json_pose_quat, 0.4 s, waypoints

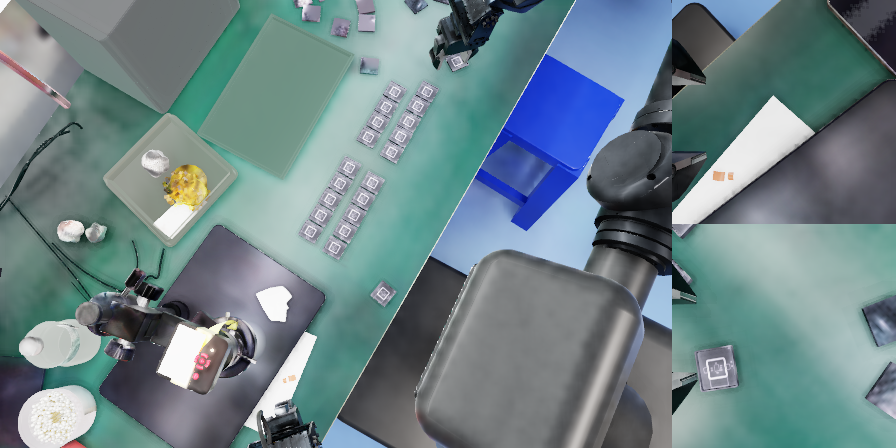R 261 -547 51, 0 0 -100, -73 -68 1, 52. L 203 224 93, 0 0 -100, 73 -68 0, 52. Camera 225 26 1009, 9 -16 -98, -88 -47 0
{"right": {"position": [0.261, -0.547, 0.051], "rotation": [0.003, 0.917, -0.398, -0.001], "gripper": 0.052}, "left": {"position": [0.203, 0.224, 0.093], "rotation": [0.002, -0.917, -0.400, -0.001], "gripper": 0.052}}

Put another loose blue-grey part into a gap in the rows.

{"right": {"position": [0.248, -0.577, 0.026], "rotation": [0.000, 0.948, -0.320, 0.000]}, "left": {"rotation": [0.001, -0.917, -0.399, -0.001]}}
